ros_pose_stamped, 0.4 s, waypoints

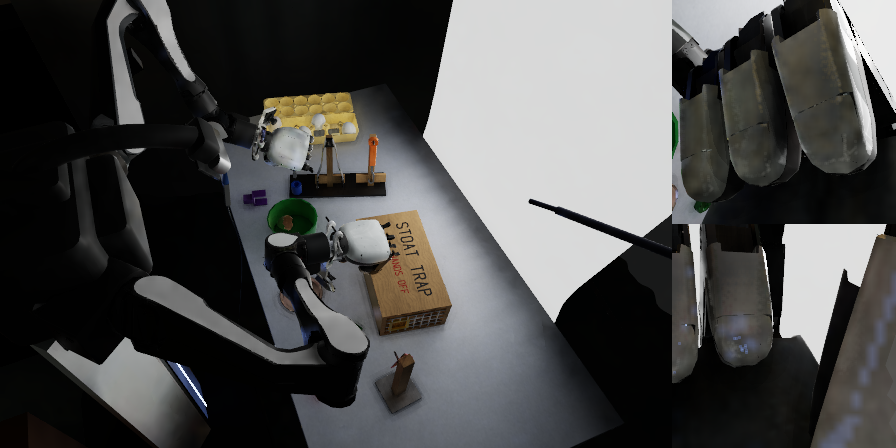R 390 -36 123, 27 60 -75, -96 25 -14, 47, tips 33 108 70, 35 35 77, 22 72 5, 35 72 -11, 51 70 -24. L 343 279 120, 0 1 -100, 83 -56 -1, 11, tips 38 -89 69, 36 -51 70, 19 -71 12, 34 -70 -2, 41 -78 -26. Camera 122 -570 1023, 22 56 -80, 93 -37 0
right_pose: {position: {x: 0.3896, y: -0.0361, z: 0.1226}, orientation: {x: -0.594, y: 0.724, z: 0.158, w: 0.314}}
right_gripper: {position: 0.0474}
right_thumb: {thumb_x: 0.0330, thumb_y: 0.1081, thumb_z: 0.0701}
right_index: {index_x: 0.0348, index_y: 0.0354, index_z: 0.0770}
right_middle: {middle_x: 0.0219, middle_y: 0.0721, middle_z: 0.0047}
right_ring: {ring_x: 0.0349, ring_y: 0.0722, ring_z: -0.0108}
right_little: {little_x: 0.0506, little_y: 0.0698, little_z: -0.0236}
left_pose: {position: {x: 0.3432, y: 0.2793, z: 0.1195}, orientation: {x: -0.885, y: -0.466, z: 0.000, w: 0.005}}
left_gripper: {position: 0.0111}
left_thumb: {thumb_x: 0.0379, thumb_y: -0.0894, thumb_z: 0.0689}
left_index: {index_x: 0.0365, index_y: -0.0508, index_z: 0.0704}
left_middle: {middle_x: 0.0194, middle_y: -0.0706, middle_z: 0.0119}
left_ring: {ring_x: 0.0343, ring_y: -0.0702, ring_z: -0.0023}
left_little: {little_x: 0.0410, little_y: -0.0781, little_z: -0.0263}

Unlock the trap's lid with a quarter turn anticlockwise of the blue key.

right_pose: {position: {x: 0.3919, y: -0.0268, z: 0.1122}, orientation: {x: -0.593, y: 0.725, z: 0.157, w: 0.314}}
right_gripper: {position: 0.0441}
right_thumb: {thumb_x: 0.0329, thumb_y: 0.1090, thumb_z: 0.0702}
right_index: {index_x: 0.0347, index_y: 0.0347, index_z: 0.0771}
left_pose: {position: {x: 0.3441, y: 0.2812, z: 0.1077}, orientation: {x: -0.886, y: -0.464, z: 0.002, w: 0.003}}
left_gripper: {position: 0.0000}
left_thumb: {thumb_x: 0.0379, thumb_y: -0.0896, thumb_z: 0.0690}
